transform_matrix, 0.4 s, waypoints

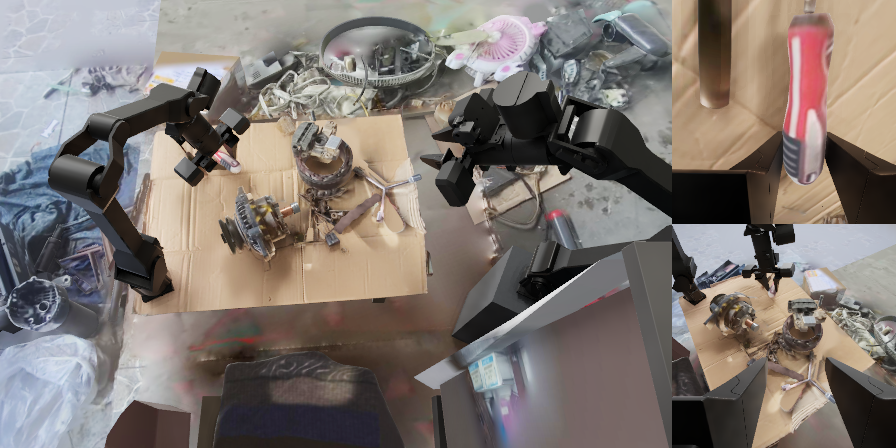R 131 -136 333, 36 70 -62, 89 -46 -1, 42. L 280 270 33, 4 -23 -97, 75 -64 18, 24. Camera -282 12 990, 39 1 -92, 1 -100 -1
right matrix: 0.292 0.886 0.359 0.131 0.550 -0.463 0.695 -0.136 0.783 -0.005 -0.622 0.333; gripper: 0.042
left matrix: 0.662 0.749 0.036 0.280 0.734 -0.638 -0.233 0.270 -0.151 0.180 -0.972 0.033; gripper: 0.024

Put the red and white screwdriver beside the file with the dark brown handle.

right matrix: 0.293 0.886 0.359 0.131 0.550 -0.463 0.695 -0.136 0.782 -0.006 -0.623 0.333
left matrix: 0.657 0.753 0.034 0.279 0.739 -0.635 -0.225 0.269 -0.148 0.173 -0.974 0.025; gripper: 0.048
